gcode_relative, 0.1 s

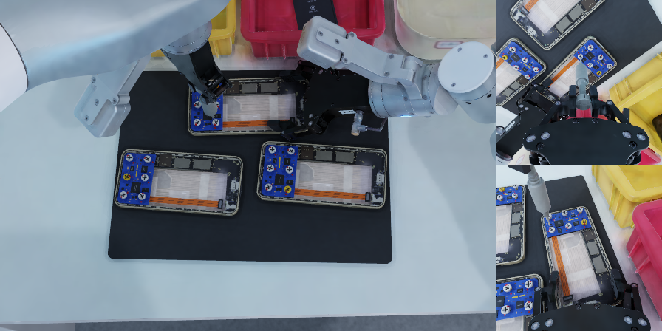R 523 33 24, 17 82 -54, 98 -20 1, 63. L 495 126 125, 0 0 -100, 70 72 0, 14. Camera 154 -1 861, 32 9 -94, 4 -100 -8

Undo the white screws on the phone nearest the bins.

T1 G91 G1 X0.0 Y0.0 Z0.0 A0.1 B-0.1 C0.2 S62.0
T2 G91 G1 X-0.1 Y-0.1 Z-1.6 A0.0 B0.0 C0.0 S0.0
